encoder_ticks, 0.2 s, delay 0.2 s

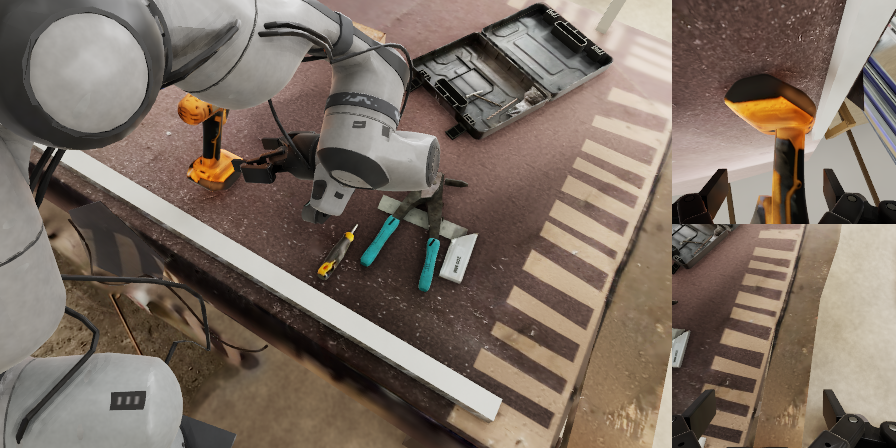R joints -14 -51 -23 -152 -4 129 -30, 345 -470 395, 49 -2 -87, -4 -100 1, 88. L joints 24 29 -51 -127 75 89 43, 497 262 144, 12 86 -49, -93 28 26, 80. Camera -2 0 854, 50 9 -86, 30 -95 7
1889,1467,1791,315,2001,3517,1708,88,2321,2380,1472,605,2902,3064,2542,80

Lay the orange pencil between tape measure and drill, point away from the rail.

1889,1467,1791,315,2001,3517,1708,88,2500,2096,1341,558,2589,3326,2802,80
